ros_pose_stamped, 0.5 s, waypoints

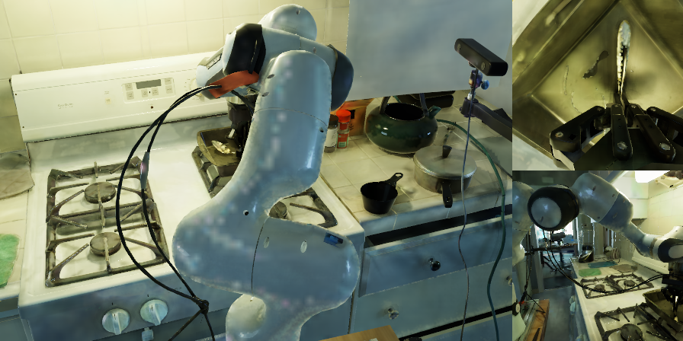R 710 -144 32, -1 3 -100, -73 68 3, 5. Camera -505 152 769, 81 -23 -54, -27 -96 0
pose: {position: {x: 0.7101, y: -0.1435, z: 0.0322}, orientation: {x: -0.401, y: 0.916, z: 0.016, w: 0.003}}
gripper: {position: 0.0055}

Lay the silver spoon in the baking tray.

pose: {position: {x: 0.7171, y: -0.1492, z: 0.0281}, orientation: {x: -0.405, y: 0.914, z: 0.002, w: -0.001}}
gripper: {position: 0.0277}
